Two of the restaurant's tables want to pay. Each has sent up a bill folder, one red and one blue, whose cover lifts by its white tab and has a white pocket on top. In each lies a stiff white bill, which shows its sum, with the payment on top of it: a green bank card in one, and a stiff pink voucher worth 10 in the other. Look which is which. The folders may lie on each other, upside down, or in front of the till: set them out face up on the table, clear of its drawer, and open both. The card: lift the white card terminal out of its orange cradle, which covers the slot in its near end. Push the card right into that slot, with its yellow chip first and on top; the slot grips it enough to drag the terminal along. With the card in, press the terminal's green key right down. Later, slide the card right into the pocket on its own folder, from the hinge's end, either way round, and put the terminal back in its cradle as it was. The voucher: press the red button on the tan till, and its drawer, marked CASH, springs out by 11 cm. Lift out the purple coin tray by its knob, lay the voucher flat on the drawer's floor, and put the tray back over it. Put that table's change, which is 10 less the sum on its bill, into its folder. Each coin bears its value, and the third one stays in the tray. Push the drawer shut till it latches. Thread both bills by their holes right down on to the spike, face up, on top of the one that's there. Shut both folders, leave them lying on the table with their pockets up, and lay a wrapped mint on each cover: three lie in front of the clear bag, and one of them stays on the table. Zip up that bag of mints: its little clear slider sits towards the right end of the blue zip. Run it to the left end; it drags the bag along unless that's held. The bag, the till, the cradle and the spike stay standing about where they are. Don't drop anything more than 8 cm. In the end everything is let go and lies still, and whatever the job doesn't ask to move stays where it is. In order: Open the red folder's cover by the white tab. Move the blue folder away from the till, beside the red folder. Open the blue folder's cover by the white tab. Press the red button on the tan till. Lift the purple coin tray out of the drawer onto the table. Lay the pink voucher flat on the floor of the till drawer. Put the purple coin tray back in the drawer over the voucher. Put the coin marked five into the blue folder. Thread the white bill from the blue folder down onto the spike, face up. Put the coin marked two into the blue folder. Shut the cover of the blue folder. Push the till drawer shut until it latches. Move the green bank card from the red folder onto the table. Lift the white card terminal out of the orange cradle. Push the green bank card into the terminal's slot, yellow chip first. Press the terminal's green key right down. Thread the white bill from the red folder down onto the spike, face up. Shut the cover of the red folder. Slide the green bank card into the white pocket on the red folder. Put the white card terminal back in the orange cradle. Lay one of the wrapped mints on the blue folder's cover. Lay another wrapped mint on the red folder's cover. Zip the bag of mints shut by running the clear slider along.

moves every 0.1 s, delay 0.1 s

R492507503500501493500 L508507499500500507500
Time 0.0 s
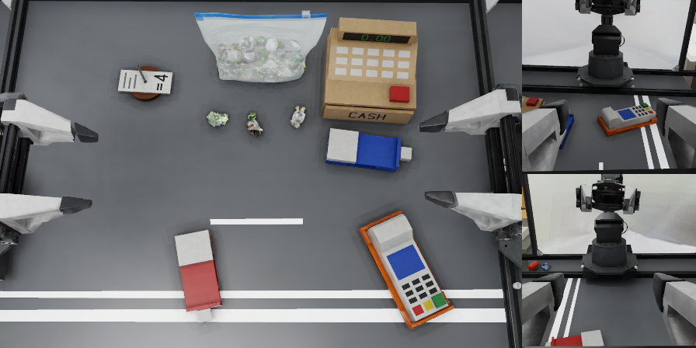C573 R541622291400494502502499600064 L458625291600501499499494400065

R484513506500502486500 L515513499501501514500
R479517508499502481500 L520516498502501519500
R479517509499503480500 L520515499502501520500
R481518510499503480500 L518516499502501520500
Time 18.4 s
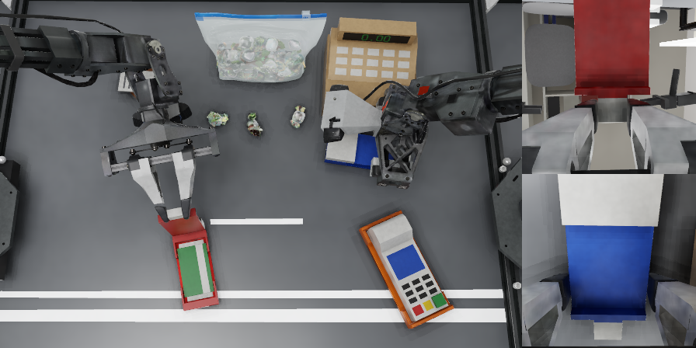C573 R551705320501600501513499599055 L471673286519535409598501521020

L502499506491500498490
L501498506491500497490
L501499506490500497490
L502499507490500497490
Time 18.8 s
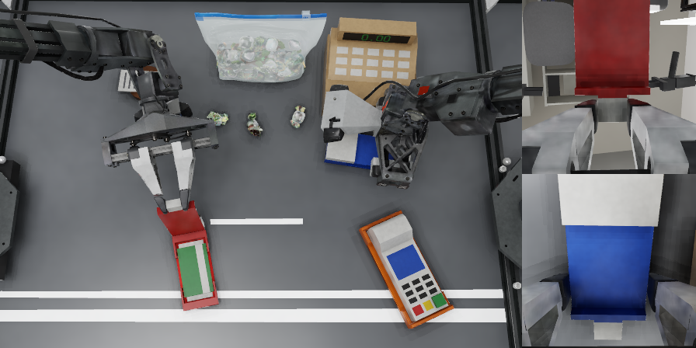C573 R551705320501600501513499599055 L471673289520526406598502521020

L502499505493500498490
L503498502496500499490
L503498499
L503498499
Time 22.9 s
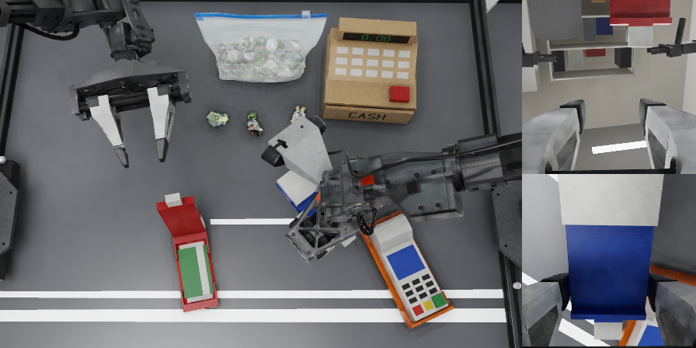C573 R525687286500600501578500563055 L461661303520517403598500520039

R480502474500514500490 L463497515
R482502477500513500490 L464501514
R481503477500513501490 L468512512
R480503476500514501490 L470521511499500501500
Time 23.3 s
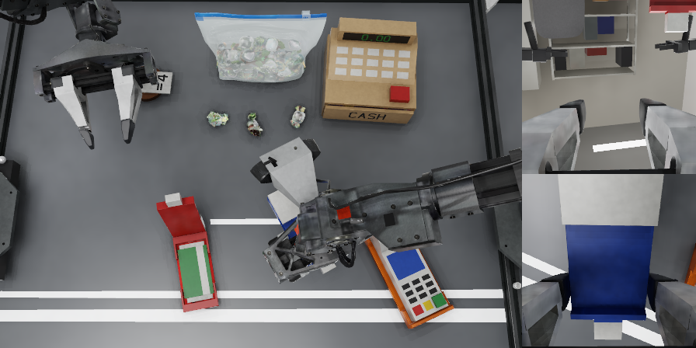C573 R519688279500600500587500550055 L451660308520517403598501521039

R481503477500513500490 L472527510
R480504475500513500490 L473533509498499503500
R480506474500515500490 L475535508
R482506477500513501490 L477533507
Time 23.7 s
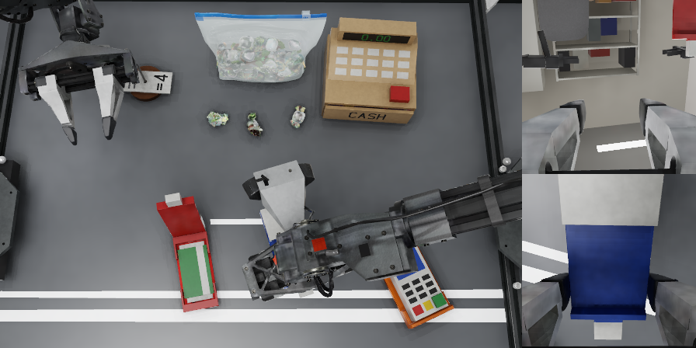C573 R512690270500600500595500530055 L441669312520516403598500520039

R482507477500513501490 L485520503
R482508478500513501490 L491510500
R483507479500512500490 L495504497
R488505485500508500490 L496503498
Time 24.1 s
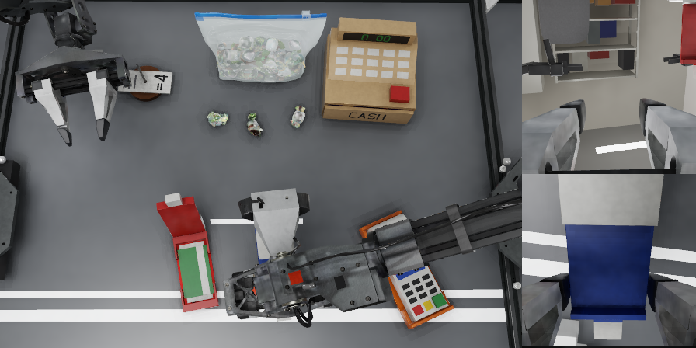C573 R506693262499600500599501513055 L437675314520517404598501521039

R492506491500504500490 L497502498
R495508495501503500490 L497501499
R496509497 L497501499
R496507497501501501490 L497501499499500500500
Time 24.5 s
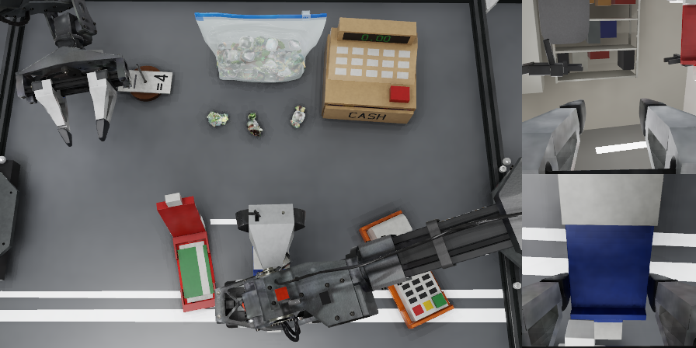C573 R504697259500600500600500506055 L437675314520517404598501521039

R496506497500501501490 L497501499
R496505497 L497501499
R496506498500501501490 L498500500
R496505498500502501490 L498501500
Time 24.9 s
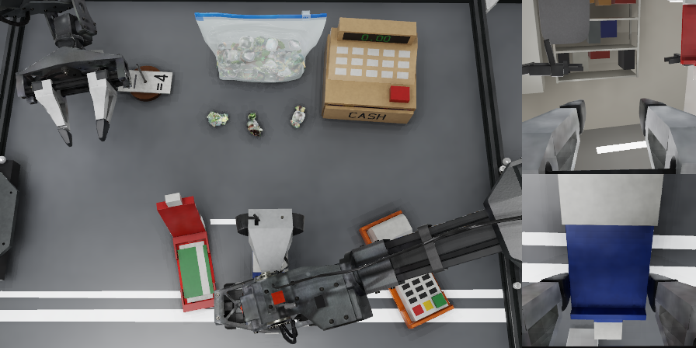C573 R503700259501600500600499504055 L437675314520516404598500521039

R497502498 L498500500
R498499498 L498501500
R498497498 L498501500
R498497499 L498501500
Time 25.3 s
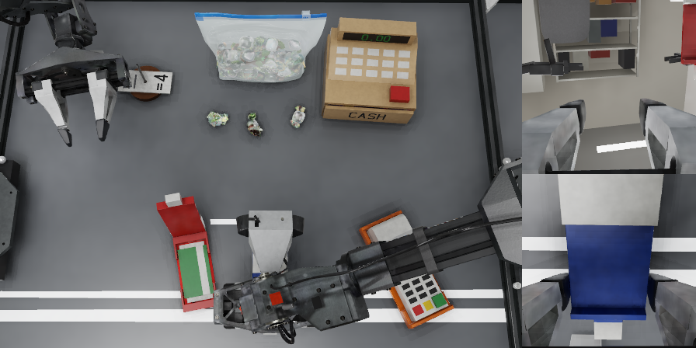C573 R503702258501600499600499503055 L437675314520516403598500521039

R498497499 L498500500
R498497499 L498500500
R499498499 L498501500
R498497500 L498501500
hold
R499498500 L498501500
R499498500 L498501500
R499498499 L498501500
R499498500
R500498499 L498500500
L498501500
R500498500
R502509503501500499490 L498500500
R504521507501501497490 L498500500
R505519507500501497490 L498501500
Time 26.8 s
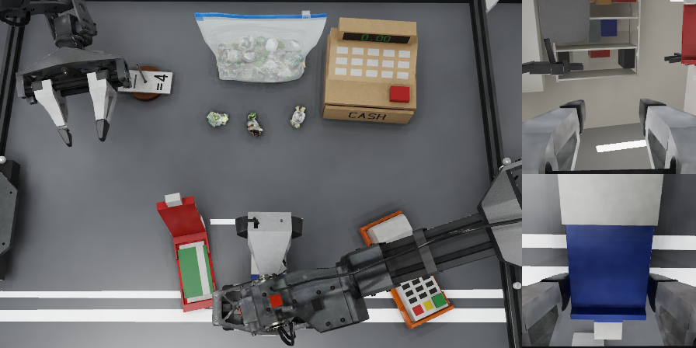C573 R502702258500600500600500503055 L437675314520516403598501521039

R505512505
R503504503
R501503502500500499490
R502502501500500499514
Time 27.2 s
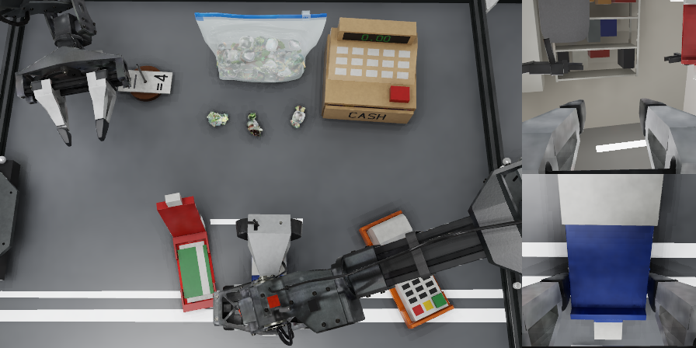C573 R502705258501600500600499503055 L437675314520516403598501521039

R501502501500500500511
R502503502500500499509
R502503502
R502503503
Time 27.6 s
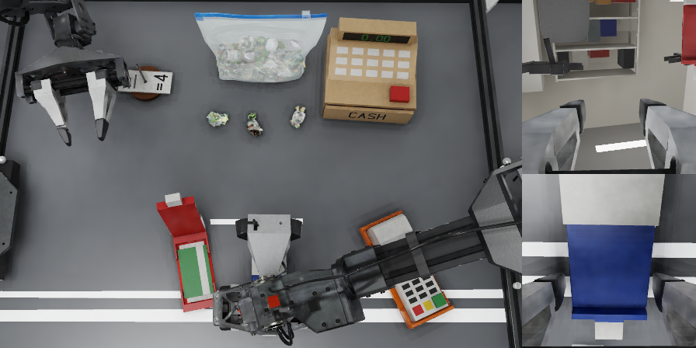C573 R502705258500600500600500503063 L437675314521516403598501521039

R502503502
R502502503
R501483501500500500500
R500464499500500502500
R498452494506500503500
R497450489511501503500
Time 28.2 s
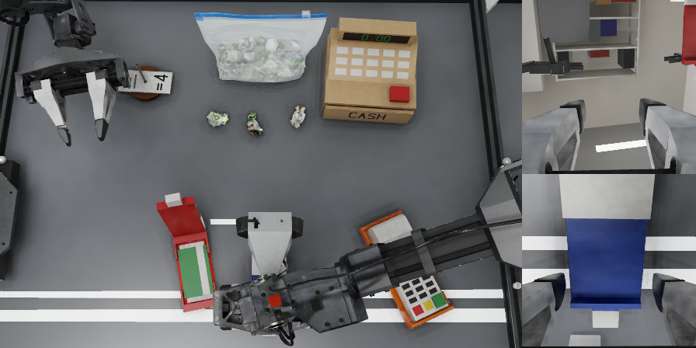C573 R503700258501600501600499502063 L437675314520516403598501521039

R501471481515500500478
R503488478515499499478
R502501482514499499487
R501505492509500499500
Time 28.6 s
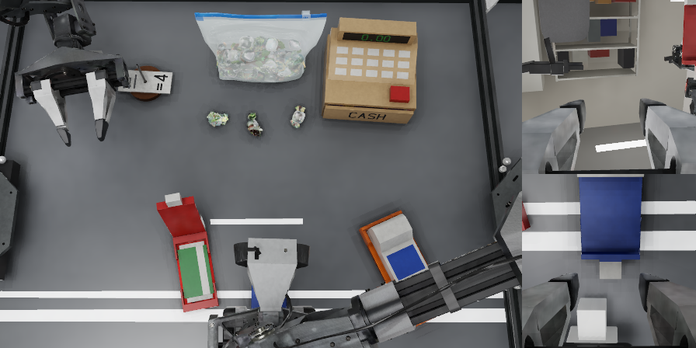C573 R502690253499599515600501501044 L437675314520516403598501521039

R500506497508500499500
R499507499507501500500
R500509498507501500500
R501509495507500500500
